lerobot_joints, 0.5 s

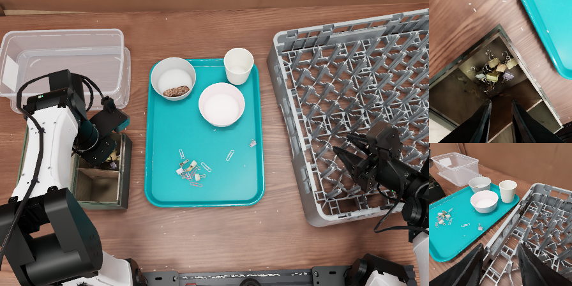R joints -21 53 30 -22 -55 -37, 272 -206 204, 69 60 -40, 65 -76 -2, 39. L joints 13 101 74 -65 -1 50, 297 324 110, -5 0 -100, -60 -80 3, 24. Camera 61 61 906, 30 0 -95, -3 -100 -1
{"right_j1.pos": -21.2, "right_j2.pos": 53.3, "right_j3.pos": 30.1, "right_j4.pos": -21.5, "right_j5.pos": -54.8, "right_j6.pos": -36.8, "right_grip.pos": 42, "left_j1.pos": 12.7, "left_j2.pos": 100.8, "left_j3.pos": 73.6, "left_j4.pos": -65.2, "left_j5.pos": -1.0, "left_j6.pos": 50.4, "left_grip.pos": 26}

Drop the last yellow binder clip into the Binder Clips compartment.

{"right_j1.pos": -21.2, "right_j2.pos": 53.3, "right_j3.pos": 30.1, "right_j4.pos": -21.5, "right_j5.pos": -54.8, "right_j6.pos": -36.8, "right_grip.pos": 43, "left_j1.pos": -1.0, "left_j2.pos": 96.2, "left_j3.pos": 70.2, "left_j4.pos": -64.7, "left_j5.pos": -0.8, "left_j6.pos": 43.6, "left_grip.pos": 24}
